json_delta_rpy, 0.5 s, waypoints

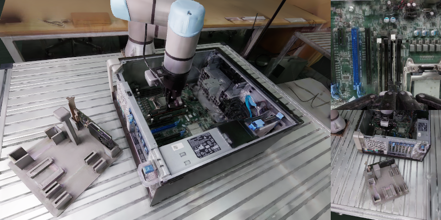R 393 -33 63, -1 4 -100, -100 -1 1, 2. Camera 721 -273 495, -55 38 -74, 42 90 15

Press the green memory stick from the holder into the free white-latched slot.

{"arm": {"position": {"x": 1.0, "y": -2.7, "z": -4.0}, "rotation": {"roll": 0.1, "pitch": -0.3, "yaw": -0.7}, "grip": 0.00}}
